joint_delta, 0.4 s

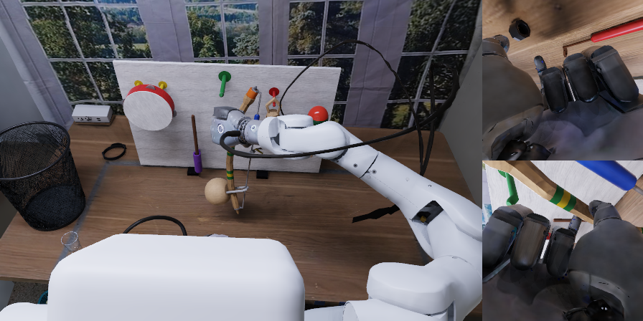R joints -3 -49 -51 -121 -75 31 32, 596 -18 308, 78 -20 -59, -37 -91 -18, 15, tips -41 -157 224, -40 -180 224, -17 -149 123, 4 -150 118, 19 -160 112. L joints 75 36 29 -127 48 9 -12, 352 -47 51, -1 -49 -87, 100 -8 3, 40, tips -72 135 225, -71 185 225, -34 144 125, -13 145 122, 3 152 114. Camera -144 -37 954, 71 0 -71, 0 -100 0

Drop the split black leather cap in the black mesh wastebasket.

R604563420549316613373485t500500500i500500500 L500500500500500500500502t500500500i500499500l500500500
